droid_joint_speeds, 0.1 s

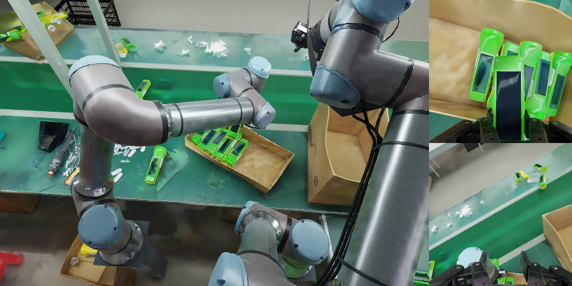R joints 69 -125 99 -103 -77 -165, 397 -249 553, 65 1 -76, -38 -87 -33, 49. L joints 35 -65 87 -106 -83 -37, 491 -99 138, 4 15 -99, 30 94 15, 40. Camera -176 -35 936, 57 3 -82, 7 -100 1

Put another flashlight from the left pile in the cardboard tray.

[0.00, 0.00, 0.00, 0.00, 0.00, 0.00, 0.44, -0.53, -0.13, 0.19, 0.00, 0.09, -0.08, 1.00]
